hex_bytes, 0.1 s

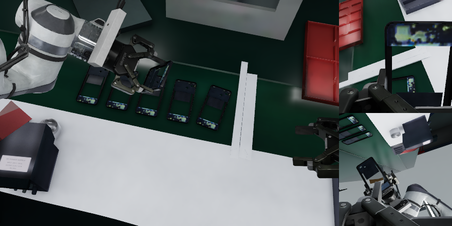R 269 637 252, -89 40 20, -33 -30 -89, 88. L -30 677 455, 86 47 -20, -36 29 -89, 77. Camera 947, 0 89 46, 100 0 0

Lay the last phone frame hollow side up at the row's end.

8BE82979C86D8F487B0006C484678A78273A90196B
